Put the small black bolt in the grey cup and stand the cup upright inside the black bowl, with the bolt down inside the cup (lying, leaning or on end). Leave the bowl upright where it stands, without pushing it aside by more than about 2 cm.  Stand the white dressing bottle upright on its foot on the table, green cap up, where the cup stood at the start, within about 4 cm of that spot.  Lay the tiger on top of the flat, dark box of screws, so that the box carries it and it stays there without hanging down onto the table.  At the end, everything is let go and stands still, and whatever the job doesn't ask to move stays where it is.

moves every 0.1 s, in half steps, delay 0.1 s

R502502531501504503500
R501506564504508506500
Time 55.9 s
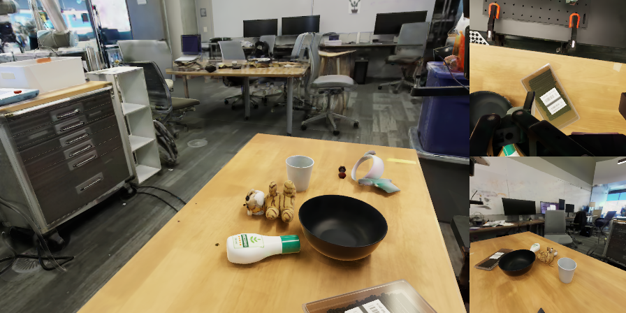C525 R566528317521597489471496404083e666436298

R502510610507512510500
R500514644510514513500
R503518663509516515500
R502522669511516516500
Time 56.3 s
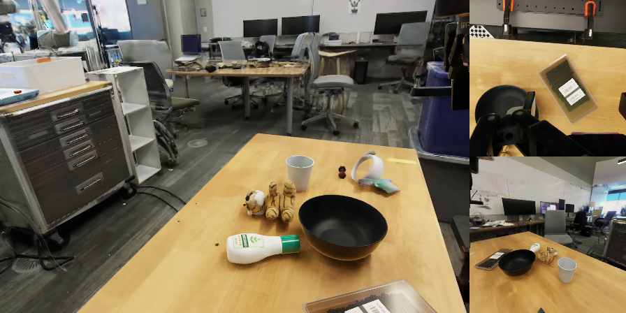C525 R566528331517598491465498407083e665436298

R502522669511516516500
R502522669511516516500
R501520671511516514500
R498516674511516514500
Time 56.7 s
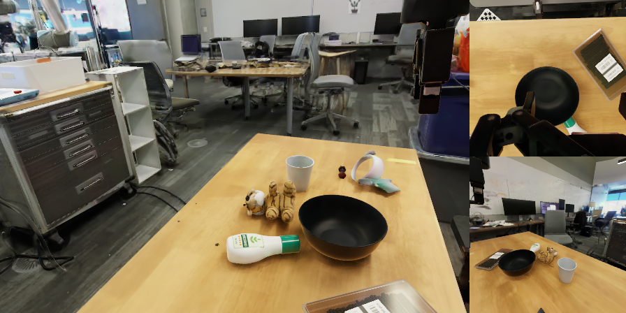C525 R567531356508600495455499411083e661435299

R495514677511516514500
R494512679511516514500
R495512677512516512500
R496514673512514512500
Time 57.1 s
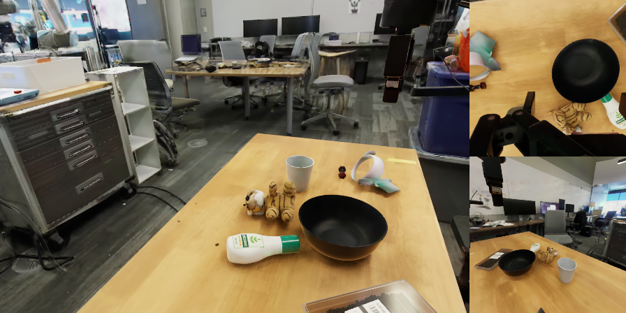C525 R568534381499600499446499416083e654433305

R495512646511512509500
R494510624508508506500
R490504578505504504500
R488500547
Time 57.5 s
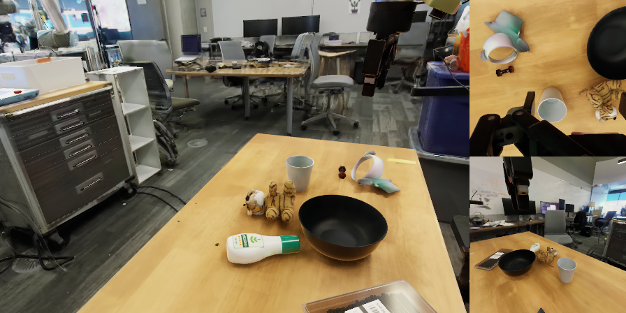C525 R569536401495600505440501420083e647432311

R487496525
R489494515
R493494512
R493494510
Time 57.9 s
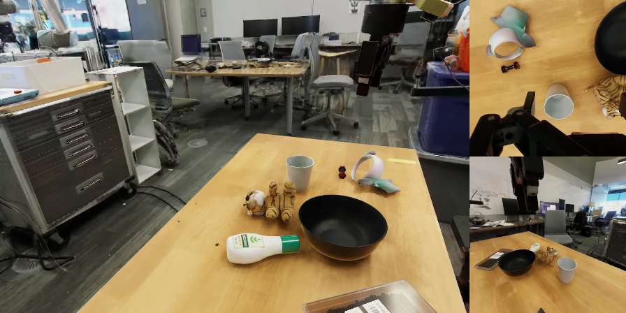C525 R568536404496600505440501420083e644432314

R496496509
R497498507
R498500504
hold
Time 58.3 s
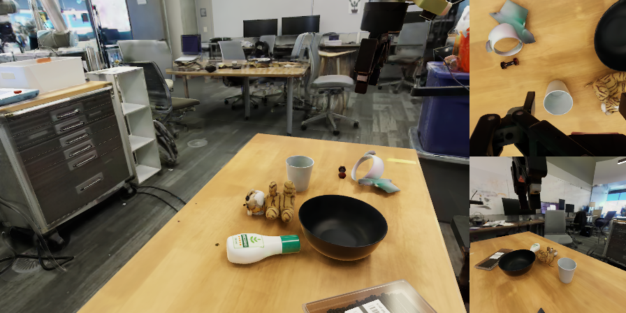C525 R567535405494600505440501420083e644433314

hold
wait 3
R505522519495516498495
R510544537488530497495
R517576566479550493488
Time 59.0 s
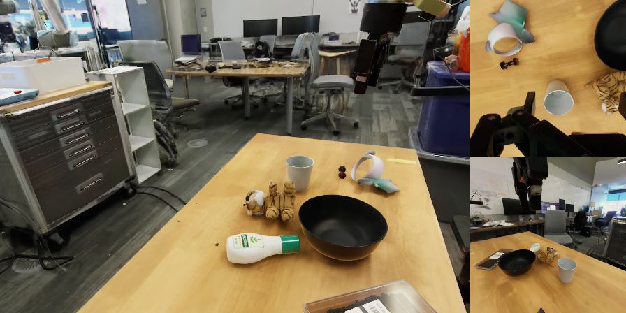C525 R567537406493600504438499421080e642433316

R521600588474566489492
R520616603470574485485
R519622607466578483492
R516624608462580481485
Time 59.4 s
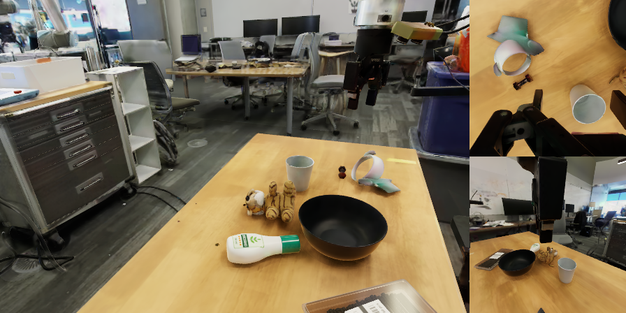C525 R571550418494600494417492444065e630436327

R514622607462582483492
R514620607460582482485
R514618607460582482492
R513612604462578483486
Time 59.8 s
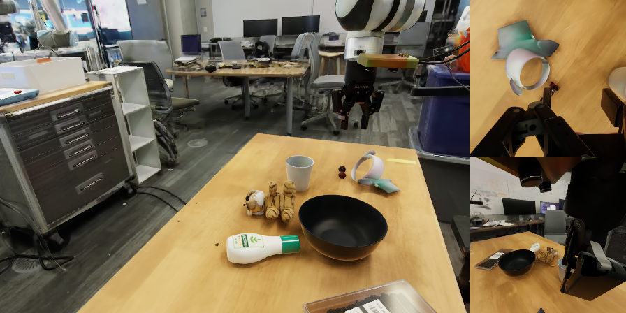C525 R575568433494597479402490484049e615449346

R510608601463576484492
R507590584467564486490
R503574569471554487500
R495542541478534490500
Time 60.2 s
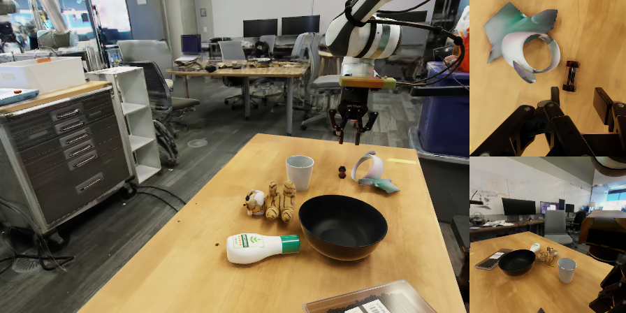C525 R579585448489594467402495521036e609467364

R489516519485520494500
R486496503489510495500
R485486494491508496500
R488482488493506497500
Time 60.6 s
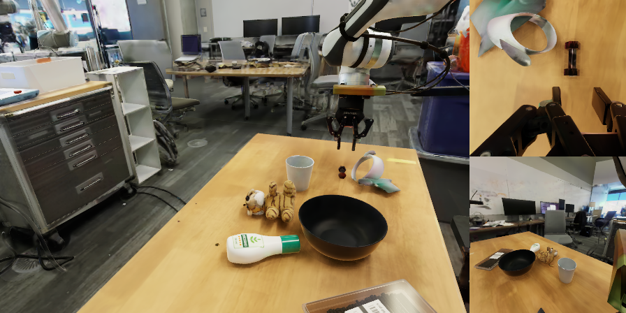C525 R579590453487592464404499529035e608476370

R492486488493506497500
R497490488495504498500
R500496491
R502498495
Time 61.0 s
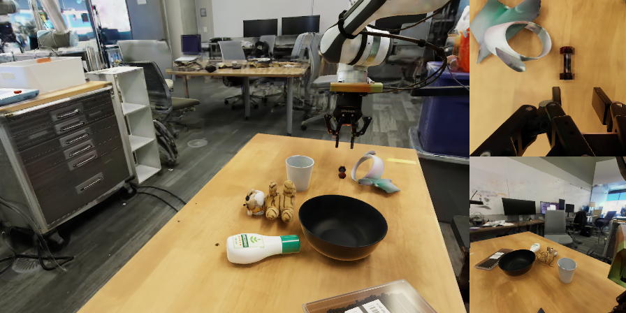C525 R577588452487591462405500532035e608476370

R503500497
R503498497
R504498500
R503498499
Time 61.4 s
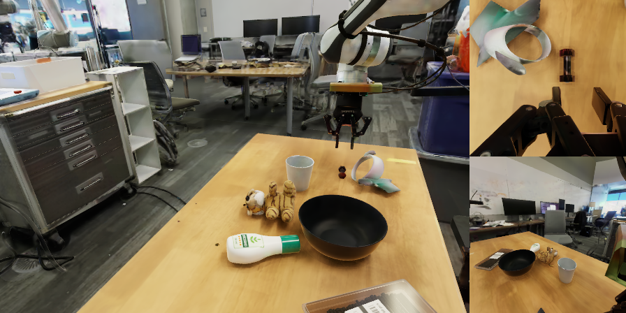C525 R577589452487591461405500532035e608476371

hold
hold
hold
hold
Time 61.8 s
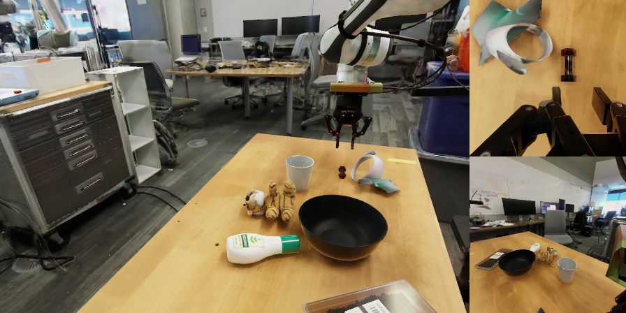C525 R578589452488591461405501532035e608477371

hold
R497524492495502502500
R493546486489502504500
R493552486487502505500
R492562488489502504500
R491558492494502504500
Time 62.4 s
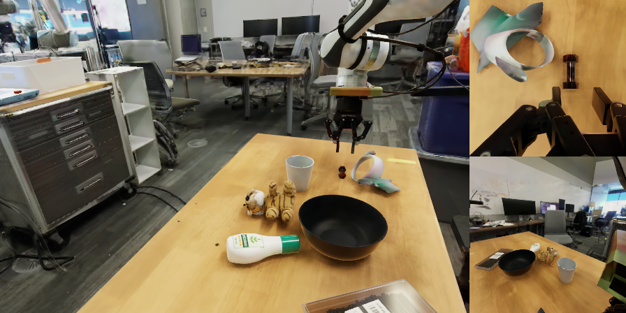C525 R578592449487589457405502532035e609478372

R486552492
R485542495
R485538500
R486536503
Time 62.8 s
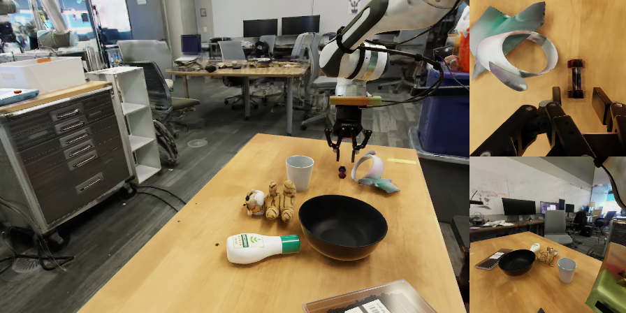C525 R577598446487588454405503532035e608481373

R488536503
R488536503
R490538502
R491536500
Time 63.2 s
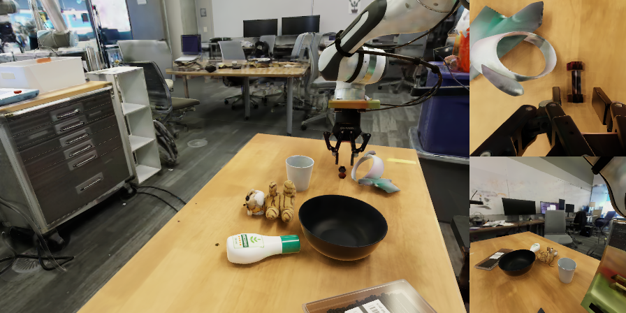C525 R576600445487588453405503532035e608482374

R492532503
R492526503
R494522504
R494520504
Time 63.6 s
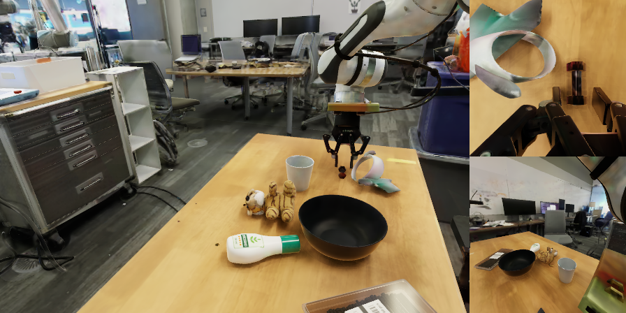C525 R576602445487588453405503532035e608483374

R494520504
R494520504
R497518503503500503466
R498514499502498501466
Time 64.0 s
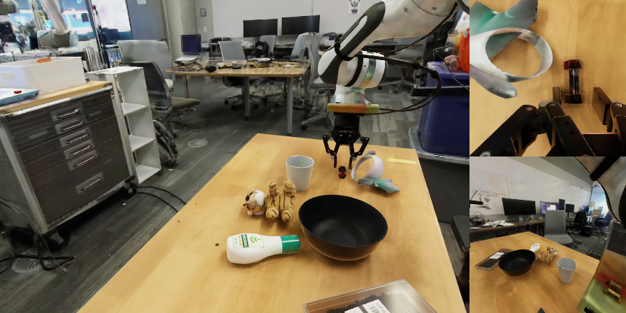C525 R575603445485588455406501533034e608483374

R502508501502498501468
R502502501500498500477
R502502501500498500478
R504502502501500498478
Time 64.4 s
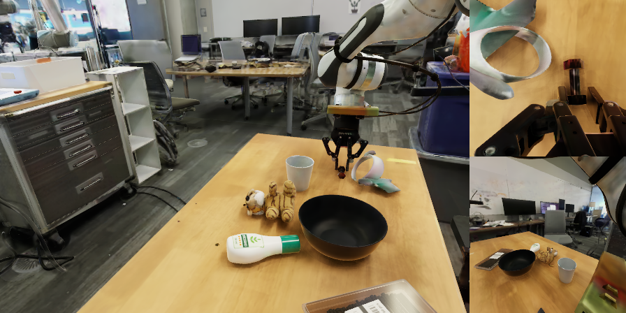C525 R575604445485588455405500533023e607484374

hold
R504502502
hold
hold
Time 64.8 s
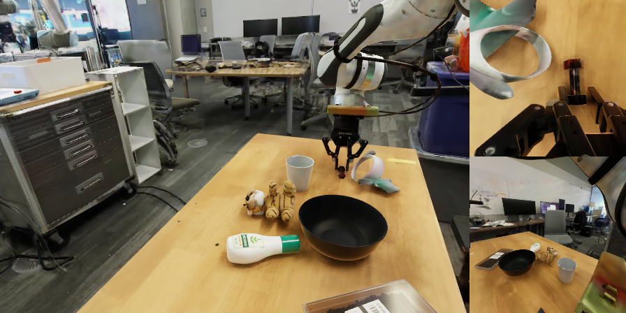C525 R575604446485588455405501533023e607483374

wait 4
R500478500
R500454500
R496424498503500499490
R490394493505500498490
R475360482520500494490
R464338467532500488490
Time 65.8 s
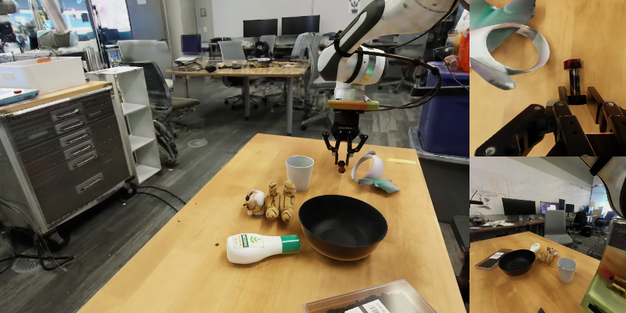C525 R575598448486590459405500532023e606480371

R442336448547500481490
R424344429558500477490
R399378406565502476490
R386412391567502477490
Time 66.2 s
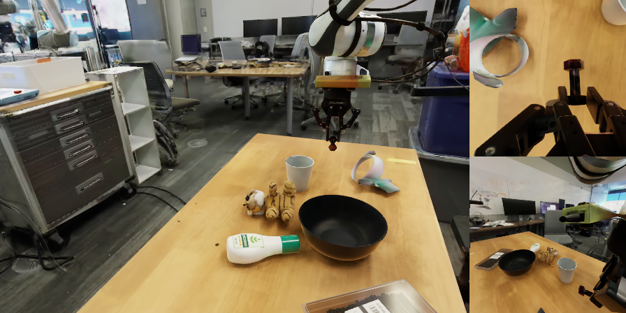C525 R565578448496599484405501532023e602463355

R382452389563500480490
R387476398560500483490
R414494423549502487490
R436500446540502489490
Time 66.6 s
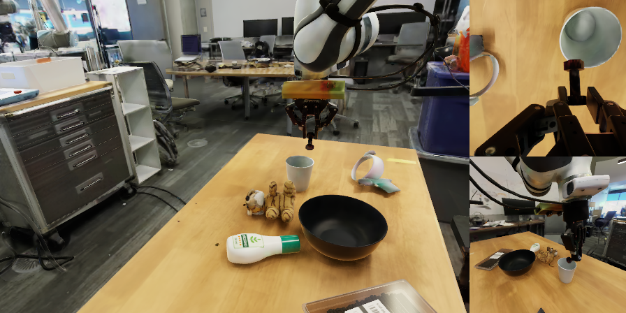C525 R545572434508598518405502532023e598452335

R472496475525502493490
R493492497514502497490
R505490509507502499490
R508488512
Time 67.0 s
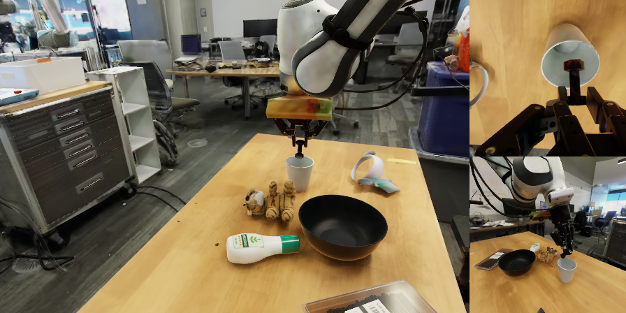C525 R538573428512595531405501532023e594451327

R504488506
R499488502
R496490498
R496490498
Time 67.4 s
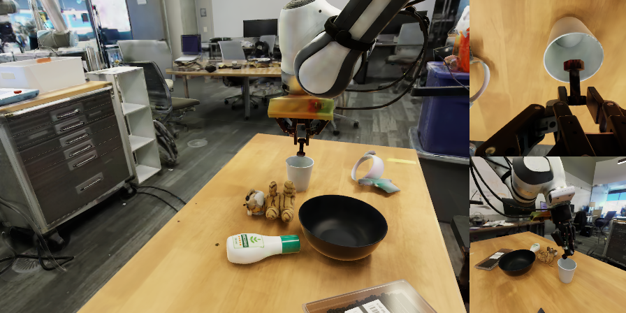C525 R539572429512594532406501533023e594451328

R495492496
R495492496
R495494496
R498496495
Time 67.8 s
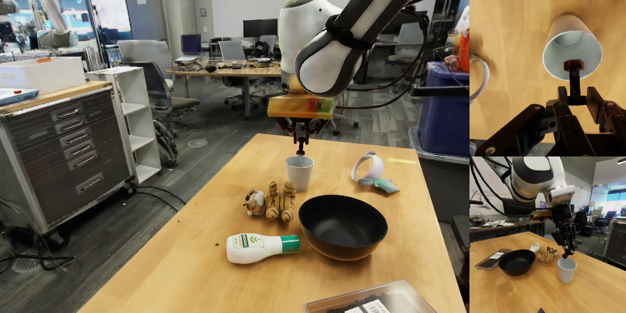C525 R539572430512594533406501533023e594451328

R500500496
R500502496
R502502496
R503502497
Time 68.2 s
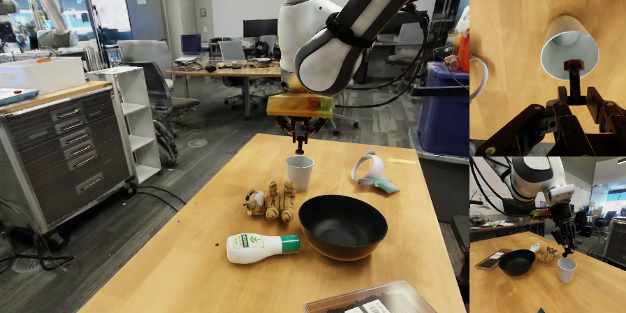C525 R538571429511594533405500532023e595451327

R504502500
R504502500
R504502500
R504502500
hold
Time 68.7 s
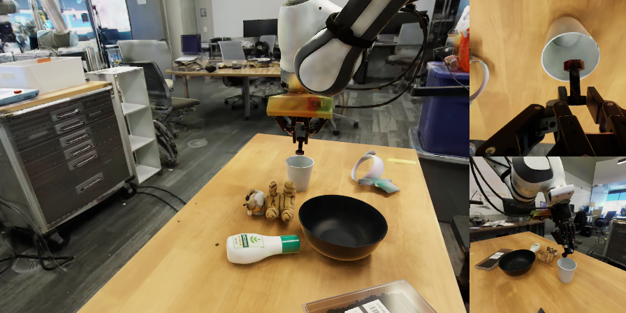C525 R539571429512594532405501533023e595451327

hold
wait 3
R499524502
R498550504
R498572505
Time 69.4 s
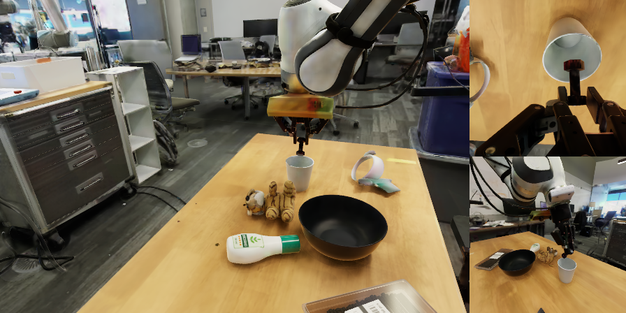C525 R539572429512594531406501533023e594451328

R496584509
R492576514
R491570516
R488558517505500504490
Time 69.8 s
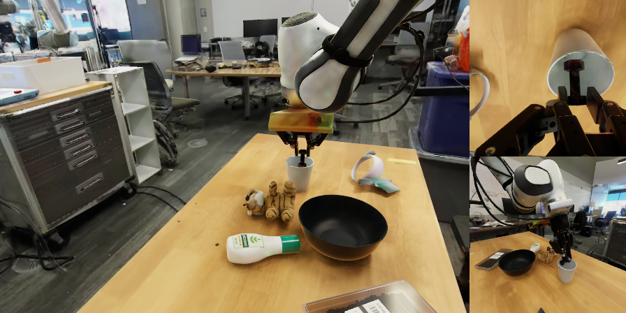C525 R540581428514594530405504532023e591454330

R488550517505502504490
R486540516504502506490
R486534518504500506490
R486532518505500504490
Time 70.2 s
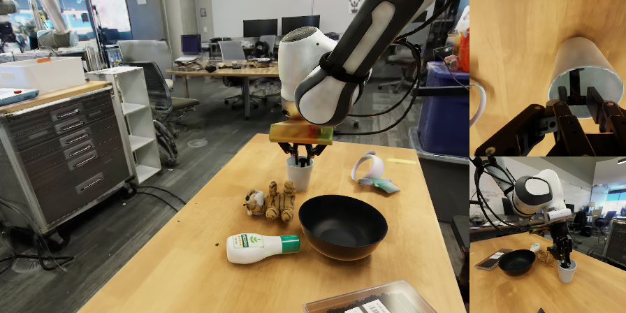C525 R540587427514594530406504533023e589457331

R486532518505500504490
R486532518505500504490
R486534518505500504490
R487532520505500504490
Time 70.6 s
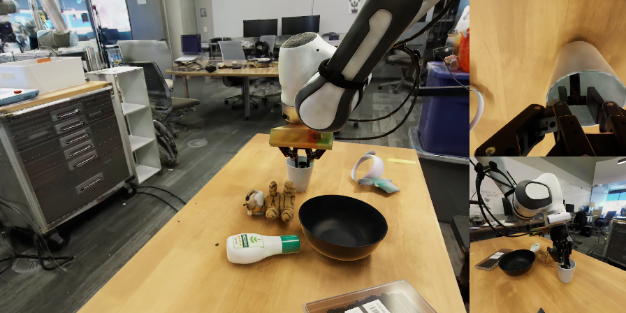C525 R540590427514594530406503533023e588459332

R487526520505500504490
R487520520505500504490
R486516518505500504514
R486514518505500504506
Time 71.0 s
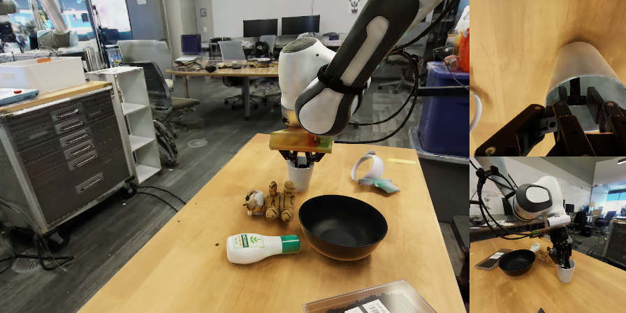C525 R540592428514594530406503533023e587460332

R489514515503500503506
R493510512
R499506508
R500502504
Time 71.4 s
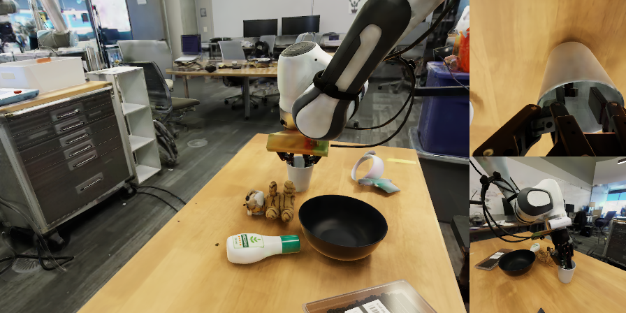C525 R539593429512594531406501534028e585462333

hold
R501496498
R501496498
R501496498
